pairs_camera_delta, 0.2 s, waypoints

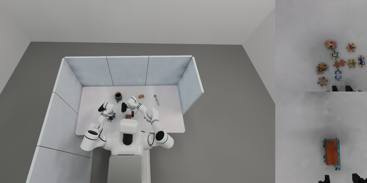R -51 239 1438, -2 49 87, 0 -87 49, 50. L -265 286 1440, -2 49 87, 54 -73 43, 21. Camera 1430, 2 -50 -87

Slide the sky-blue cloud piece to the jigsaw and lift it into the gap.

R: rotation rx=-0.1 ry=+0.1 rz=+0.1 grip=+1 | L: position x=-15 y=-5 z=+10 rotation rx=-0.1 ry=-0.1 rz=-0.1 grip=-1
